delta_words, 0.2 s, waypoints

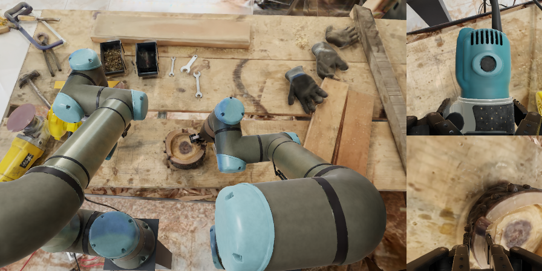R -3 939 461, -25 95 18, -92 -18 -35, 21. L -314 883 470, -1 99 -16, -95 4 30, 81. Camera 991, 0 89 46, 100 0 0

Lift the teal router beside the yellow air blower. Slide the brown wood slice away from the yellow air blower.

R right 0 close 21 L right 1 down 17 away 1 tipnear 2 cw 1 tipleft 2 close 40
